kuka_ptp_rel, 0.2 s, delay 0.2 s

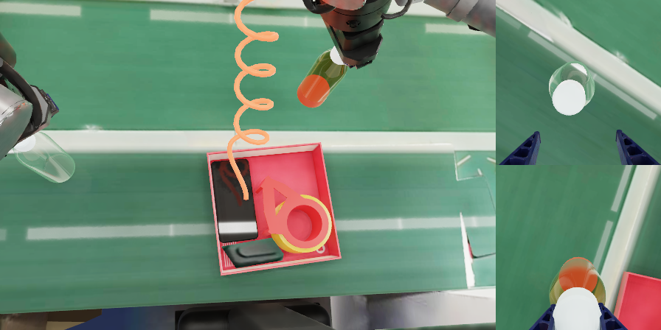R joints -110 -19 86 -53 -91 94 38, 459 -48 262, 13 -35 -93, -94 -34 0, 31. L joints -5 87 8 -121 76 90 23, 323 419 256, 23 16 -96, 57 -82 0, 59. Camera 146 200 833, 22 -15 -96, -4 -99 14

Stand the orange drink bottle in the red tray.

R: PTP_REL {A1 -0.89, A2 -2.12, A3 0.12, A4 -8.50, A5 -1.53, A6 -0.75, A7 6.39}
R: GRIP(14.9)
L: GRIP(59.6)
